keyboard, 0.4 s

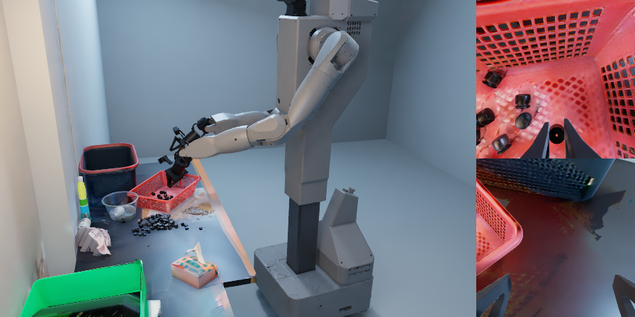R -323 745 2118, -75 63 -21, -38 -15 91, 89. L -324 838 1936, -44 86 27, 51 -1 86, 13. Base. Camera 884, 0 34 94, 100 0 0

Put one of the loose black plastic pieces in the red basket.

R> x1 L> a3 f16 w2 x13
